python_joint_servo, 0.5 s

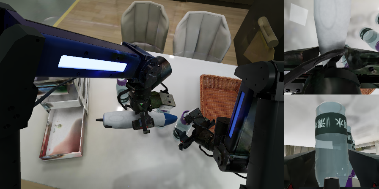R joints -5 137 17 81 -32 -23, 307 -176 84, 67 50 -54, -59 81 2, 55. L joints -46 116 80 -50 1 36, 273 -12 193, 1 -5 -100, 98 18 0, 54. Camera -2 -8 693, 60 -1 -80, 2 -100 3
right.servo_j([-0.089, 2.396, 0.297, 1.411, -0.566, -0.404])
right.gripper.move(0.055)
left.servo_j([-0.809, 2.025, 1.389, -0.870, 0.018, 0.628])
left.gripper.move(0.054)

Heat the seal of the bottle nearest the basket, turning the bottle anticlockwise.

right.servo_j([-0.251, 2.211, 0.530, 0.534, -0.960, -1.054])
right.gripper.move(0.041)
left.gripper.move(0.014)
